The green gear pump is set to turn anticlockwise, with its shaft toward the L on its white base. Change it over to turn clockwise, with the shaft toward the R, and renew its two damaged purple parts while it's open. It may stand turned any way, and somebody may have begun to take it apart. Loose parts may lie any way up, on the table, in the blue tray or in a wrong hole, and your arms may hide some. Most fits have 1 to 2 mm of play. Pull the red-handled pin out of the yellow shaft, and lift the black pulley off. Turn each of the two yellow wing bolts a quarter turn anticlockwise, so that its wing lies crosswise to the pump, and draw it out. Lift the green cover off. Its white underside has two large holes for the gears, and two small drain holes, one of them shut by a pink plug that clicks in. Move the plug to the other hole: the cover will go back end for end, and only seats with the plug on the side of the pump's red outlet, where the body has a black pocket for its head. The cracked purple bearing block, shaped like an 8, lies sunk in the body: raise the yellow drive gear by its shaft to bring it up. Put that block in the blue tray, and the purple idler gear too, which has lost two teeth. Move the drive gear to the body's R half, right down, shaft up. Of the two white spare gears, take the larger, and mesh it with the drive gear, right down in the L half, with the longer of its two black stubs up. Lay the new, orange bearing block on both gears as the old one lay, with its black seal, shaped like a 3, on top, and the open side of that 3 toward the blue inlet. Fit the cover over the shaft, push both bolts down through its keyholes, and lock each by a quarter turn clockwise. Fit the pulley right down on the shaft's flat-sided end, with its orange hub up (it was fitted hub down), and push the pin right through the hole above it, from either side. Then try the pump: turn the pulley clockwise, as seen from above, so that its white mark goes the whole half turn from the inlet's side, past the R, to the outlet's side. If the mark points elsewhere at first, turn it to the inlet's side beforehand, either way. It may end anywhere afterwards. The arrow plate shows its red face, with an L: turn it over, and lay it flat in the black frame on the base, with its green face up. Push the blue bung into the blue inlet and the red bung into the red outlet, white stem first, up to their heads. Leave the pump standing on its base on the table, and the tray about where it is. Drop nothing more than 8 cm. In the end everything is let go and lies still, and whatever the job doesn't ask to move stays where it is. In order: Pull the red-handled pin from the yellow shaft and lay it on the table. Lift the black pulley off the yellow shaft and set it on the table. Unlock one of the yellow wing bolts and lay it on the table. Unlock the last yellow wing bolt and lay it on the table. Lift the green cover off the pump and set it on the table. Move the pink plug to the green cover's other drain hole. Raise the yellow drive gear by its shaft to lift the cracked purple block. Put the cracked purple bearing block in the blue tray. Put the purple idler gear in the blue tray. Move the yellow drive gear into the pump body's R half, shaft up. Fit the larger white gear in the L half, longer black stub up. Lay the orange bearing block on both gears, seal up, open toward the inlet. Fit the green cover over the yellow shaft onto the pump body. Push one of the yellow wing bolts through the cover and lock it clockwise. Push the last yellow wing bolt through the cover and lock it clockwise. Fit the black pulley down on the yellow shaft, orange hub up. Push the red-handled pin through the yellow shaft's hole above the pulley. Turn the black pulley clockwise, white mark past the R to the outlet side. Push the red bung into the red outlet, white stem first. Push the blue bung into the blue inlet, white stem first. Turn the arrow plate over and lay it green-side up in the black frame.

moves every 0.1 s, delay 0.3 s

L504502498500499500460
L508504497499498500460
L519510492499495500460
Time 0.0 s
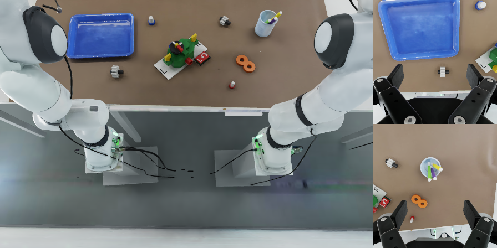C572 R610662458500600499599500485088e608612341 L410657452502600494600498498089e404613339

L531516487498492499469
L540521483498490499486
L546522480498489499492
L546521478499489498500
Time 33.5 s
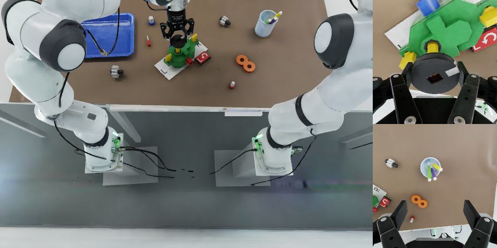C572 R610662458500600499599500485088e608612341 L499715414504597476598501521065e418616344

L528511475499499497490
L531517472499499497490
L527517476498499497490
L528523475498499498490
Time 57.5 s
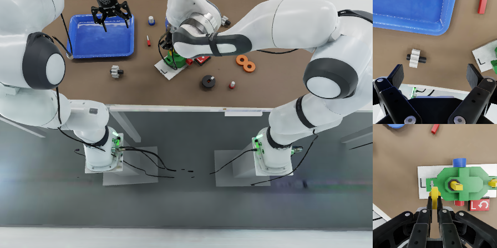C572 R490708406485598513577503564010e592612329 L431705422506597475598500521088e406611324

R520492520479510497490
R525495523475512497490
R528496528474515497490
R529499531473516497490
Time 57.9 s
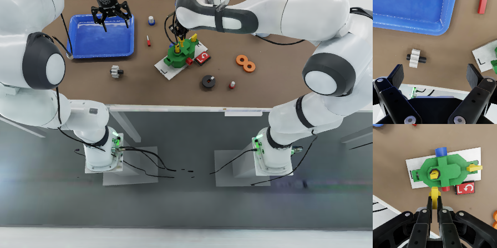C572 R501701412491600499583508555010e593612331 L431705422506597475598500521088e406611324

R528502531473517496490
R528505530473517495490
R528507530473517495490
R528509530473517495490
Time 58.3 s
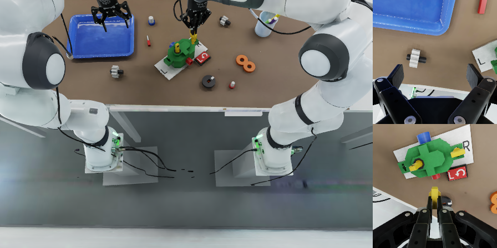C572 R515700418494597475591516539010e595614344 L431705422506597475598500521088e406611324

R529511531473517495490
R530514531473517494490
R531516531473516494490
R520514524480512495490
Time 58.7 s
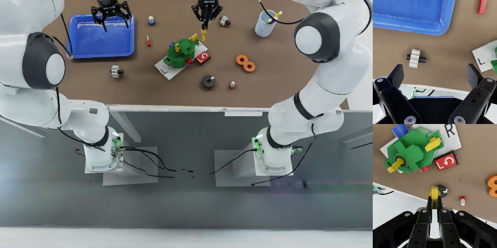C572 R527702425492588453596519521010e597621359 L431705422506597475598500521088e406611324

R519517524480512495490
R522518524479513493490
R517515519483511493490
R521520523482511493490
